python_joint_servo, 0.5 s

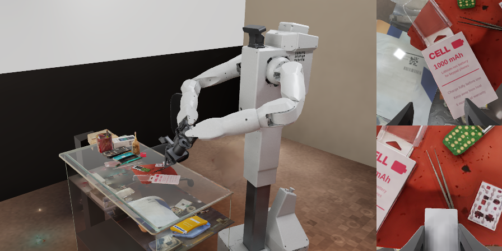R joints -67 -17 94 79 -122 -10 -59, 675 95 53, 55 8 -83, 1 -100 -9, 30. L joints 72 53 -90 -79 53 34 29, 722 252 116, 37 -41 -83, -80 -60 -6, 49. Torso joints -39. Base. Camera 1184 1664 860, -35 -87 -34, -93 37 0
right.servo_j([-1.176, -0.302, 1.644, 1.371, -2.127, -0.180, -1.031])
right.gripper.move(0.030)
left.servo_j([1.254, 0.929, -1.565, -1.385, 0.926, 0.591, 0.504])
left.gripper.move(0.049)
torso.move(-0.039)
base.move(0.000, 0.000, 0.000)

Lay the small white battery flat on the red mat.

right.servo_j([-1.156, -0.237, 1.632, 1.312, -2.100, -0.180, -1.031])
right.gripper.move(0.019)
left.gripper.move(0.050)
